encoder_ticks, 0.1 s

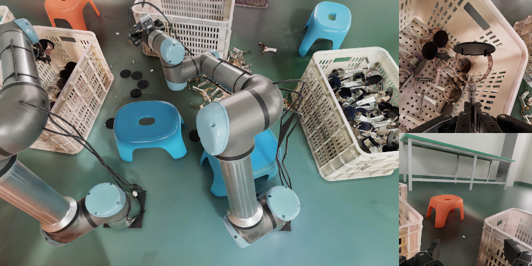R joints 119 -61 86 -189 -84 -190, 664 242 391, 79 55 -29, 60 -79 14, 87. L joints 121 -75 82 -106 -120 181, 545 630 325, 38 -35 -86, 37 -79 48, 9. Camera -177 -20 1017, 48 1 -88, 2 -100 0
3398,1356,3031,-101,1092,-112,87,3423,1192,2981,838,687,4102,9

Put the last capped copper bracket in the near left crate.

3398,1356,3031,-101,1092,-112,88,3420,1186,3002,827,709,4107,0
